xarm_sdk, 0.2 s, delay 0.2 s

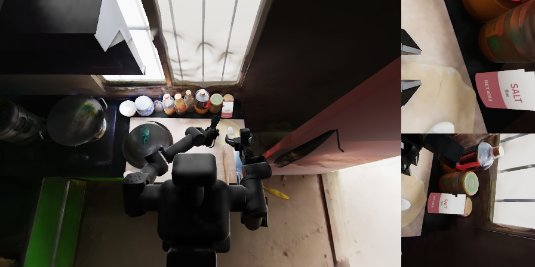R 359 -227 260, 80 12 -58, 14 -99 0, 107. L 448 -112 42, 51 -19 -84, -35 -94 0, 33. Camera -3 -21 1403, 30 0 -95, 1 -100 0
right.set_servo_cartesian([359.1, -227.2, 259.8, -179.6, -54.4, 7.9])
right.set_gripper_position(850)
left.set_servo_cartesian([447.9, -112.5, 42.0, 179.9, -33.2, -20.4])
left.set_gripper_position(262)

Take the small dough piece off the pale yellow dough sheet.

left.set_servo_cartesian([453.3, -116.3, 37.0, 180.5, -32.0, -20.5])
left.set_gripper_position(255)
